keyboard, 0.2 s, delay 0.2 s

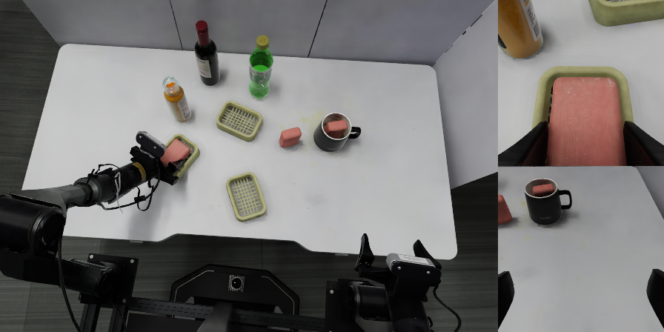R 301 697 51, 12 52 85, 99 -3 -13, 99. L -202 869 295, 42 72 55, 80 -1 -60, 55. Camera 921, 1 95 30, 100 -1 0

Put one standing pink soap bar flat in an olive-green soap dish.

L> d1 r1 z13
